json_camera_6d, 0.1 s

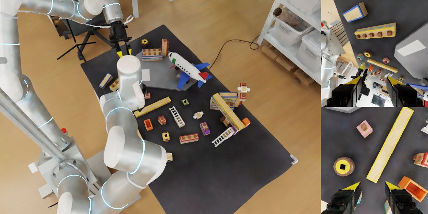R -136 12 1363, -1 51 86, 83 49 -28, 45. L -195 -289 1406, 27 96 11, 78 -29 56, 45. Camera 1260, 0 -50 -87
{"right": {"position": [-0.136, 0.012, 1.363], "rotation": [0.564, -0.710, 0.421, 0.826, 0.489, -0.282], "gripper": 0.045}, "left": {"position": [-0.195, -0.289, 1.406], "rotation": [-0.567, 0.064, 0.821, 0.778, -0.288, 0.559], "gripper": 0.045}}

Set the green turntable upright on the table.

{"right": {"position": [-0.060, 0.002, 1.363], "rotation": [0.693, -0.622, 0.364, 0.721, 0.602, -0.343], "gripper": 0.046}, "left": {"position": [-0.195, -0.289, 1.406], "rotation": [-0.567, 0.065, 0.821, 0.777, -0.290, 0.559], "gripper": 0.046}}
